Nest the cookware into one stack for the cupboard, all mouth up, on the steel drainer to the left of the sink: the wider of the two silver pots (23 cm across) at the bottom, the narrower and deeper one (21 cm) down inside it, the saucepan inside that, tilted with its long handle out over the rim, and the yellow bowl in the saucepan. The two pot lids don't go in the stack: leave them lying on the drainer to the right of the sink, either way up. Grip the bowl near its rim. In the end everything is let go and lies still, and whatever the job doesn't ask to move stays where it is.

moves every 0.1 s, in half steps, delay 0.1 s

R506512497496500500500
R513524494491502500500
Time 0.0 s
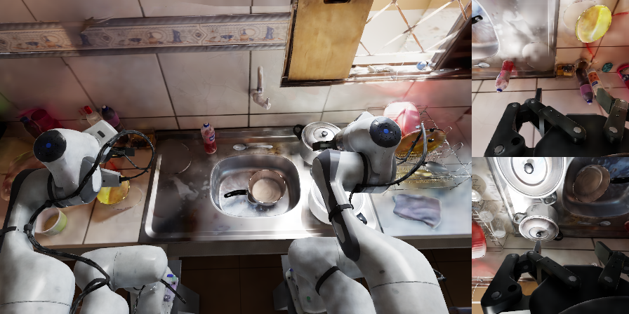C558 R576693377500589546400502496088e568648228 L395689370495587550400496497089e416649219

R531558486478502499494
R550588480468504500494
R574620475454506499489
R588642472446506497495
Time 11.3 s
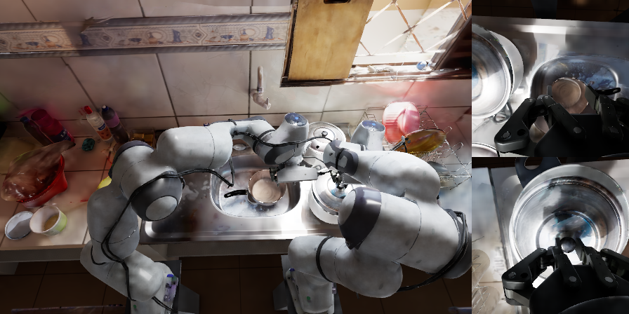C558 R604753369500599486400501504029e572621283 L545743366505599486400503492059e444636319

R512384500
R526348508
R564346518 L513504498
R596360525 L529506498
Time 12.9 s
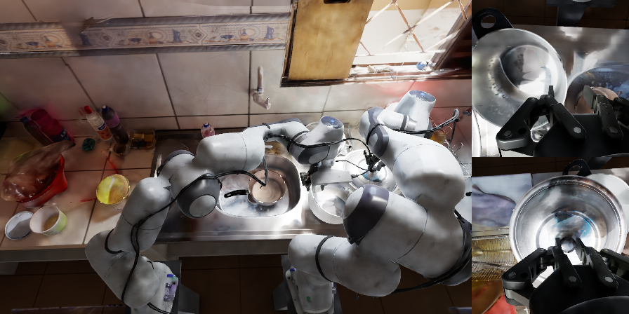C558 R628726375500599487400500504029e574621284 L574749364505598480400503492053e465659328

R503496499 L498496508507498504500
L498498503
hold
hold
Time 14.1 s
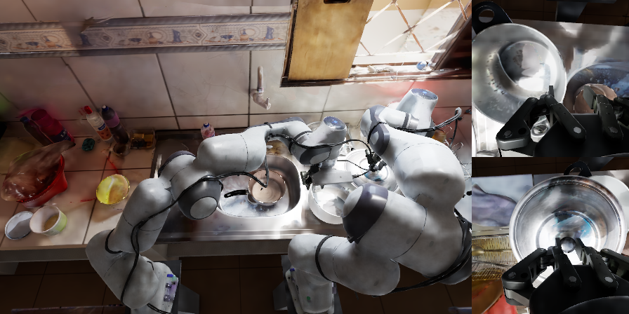C558 R628726375499599486400500503029e574621284 L574749365503598483400502491053e466659327

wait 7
L498514496
L498528496
L501554494
L507576492
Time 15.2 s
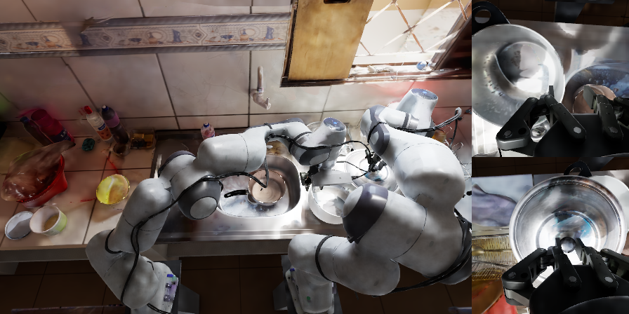C558 R628726375499599486400500503029e574621284 L573751364502598482400500491053e466659327

L511584493
L516586493
L519574495
L521562496
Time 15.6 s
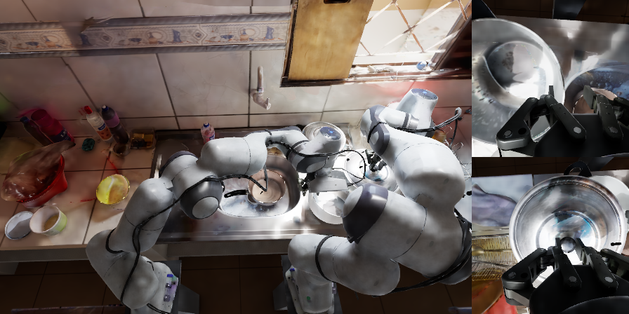C558 R628726375499599486400500503029e574621284 L572761362501598482400500492053e466661328

L521540500
L519524504
L518512505502498497460
L518508505502498497460
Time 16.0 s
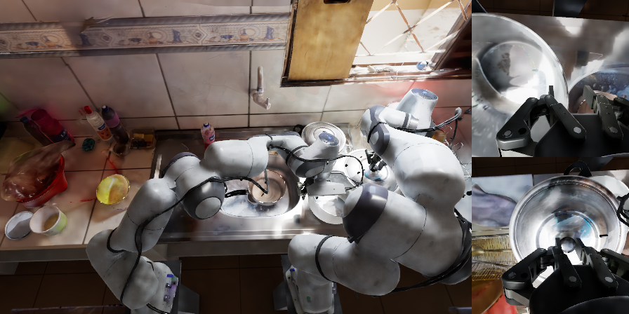C558 R628726375499599486400500503029e574621284 L573766361501598482400500492052e468663328

L518508505502498497460
L518508505502498497466
L515510506502498497482
L513508505500500496489
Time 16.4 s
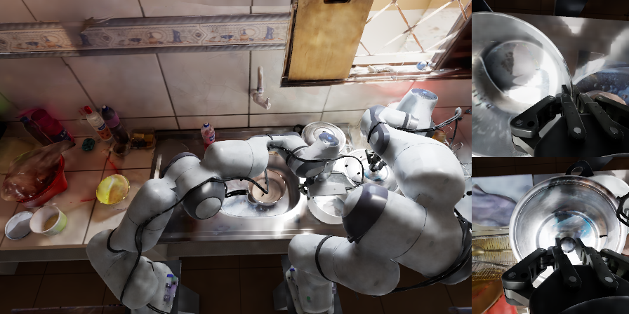C558 R628726375499599486400500503029e574621284 L574766361503598483400501491007e468663328

L507510504499500497493
L505510503500500500493
L503510502500500500493
L502510501
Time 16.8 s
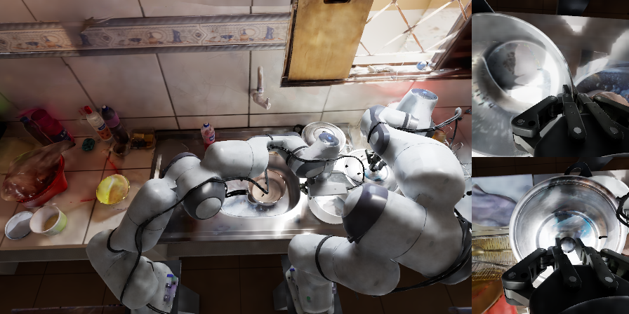C558 R628726375499599486400500503029e574621284 L575766362504598483400502491007e468663328

L500510500
L498510499
L498510499
L498508499
L497508498
L497496498
L497482498
L497450498
L497420498
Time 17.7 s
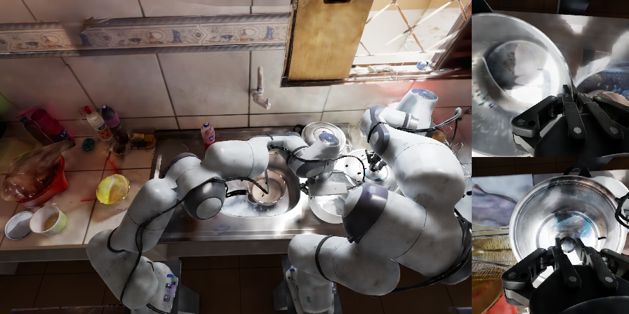C558 R628726375499599486400500503029e574621284 L575766362504598483400503491007e468663328

L478402499499498502493
L460390498
L410400497497496501493
L364414496495494501493
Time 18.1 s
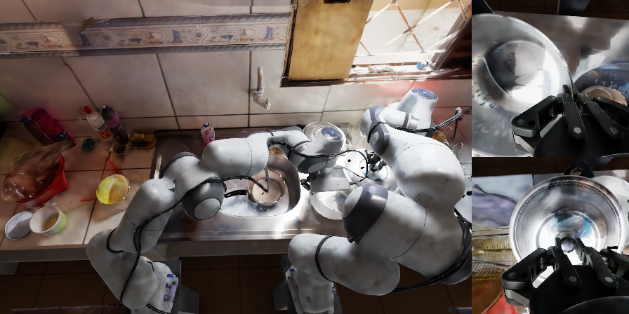C558 R628726375499599486400500503029e574621284 L574756365504599485401503490007e464658327

L319438494495492501493
L297452492496494500493
R489500496 L286464488497494498493
R477500492 L284472483497494498493
